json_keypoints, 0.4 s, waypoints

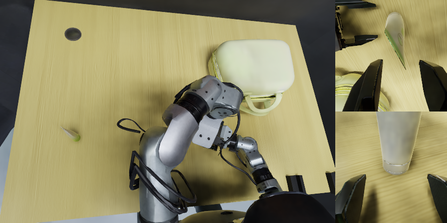R 278 -46 29, 31 89 -32, 94 -33 0, 60. L 290 8 186, 5 -1 -100, 33 94 1, 35. Camera 146 206 715, 28 -19 -94, -1 -98 19
{"right": {"points": [240.8, -153.6, 67.0, 240.4, -33.1, 28.7, 315.8, -59.3, 28.5]}, "left": {"points": [284.4, 9.2, 306.3, 299.5, 34.4, 186.7, 281.3, -17.9, 186.2]}}

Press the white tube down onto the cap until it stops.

{"right": {"points": [230.2, -165.5, 84.0, 238.6, -44.8, 47.0, 312.1, -76.7, 46.5]}, "left": {"points": [278.1, 18.0, 323.8, 290.3, 45.1, 204.2, 277.7, -9.3, 203.6]}}
